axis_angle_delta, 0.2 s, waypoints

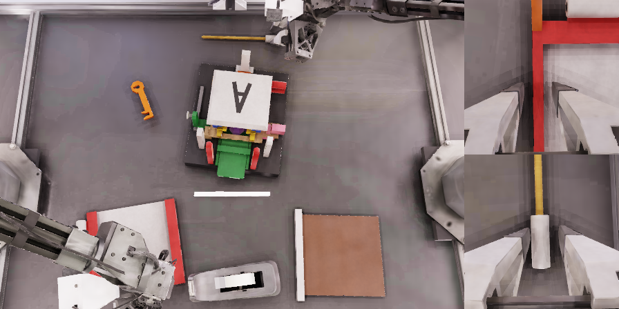R 346 -103 25, 18 49 -85, 98 -7 17, 23. L -174 197 26, -7 43 -90, 99 16 0, 21. Camera -161 14 798, 30 -2 -96, -1 -100 1

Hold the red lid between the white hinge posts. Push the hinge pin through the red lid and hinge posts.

right position: -0.2 0.6 -1.0; rotation: -0.29 0.40 0.87 0.8; gripper: 2.3
left position: -0.2 1.0 -0.9; rotation: 0.77 -0.19 -0.60 1.4; gripper: 2.1
